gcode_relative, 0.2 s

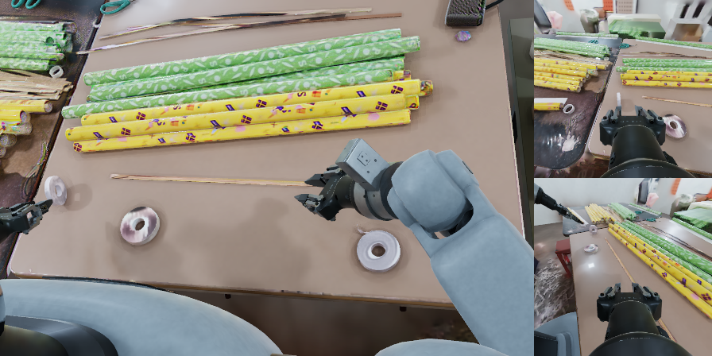R 396 -19 78, 35 68 -64, 89 -45 1, 30. L 349 470 105, 72 8 -69, 12 -99 1, 37. Camera -4 -202 845, 46 27 -84, 13 -96 -24

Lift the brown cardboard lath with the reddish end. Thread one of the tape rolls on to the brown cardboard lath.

T1 G91 G1 X18.7 Y52.2 Z-12.7 A-0.9 B0.5 C7.5 S30.1
T2 G91 G1 X5.5 Y15.9 Z-8.8 A0.2 B1.1 C2.9 S37.0
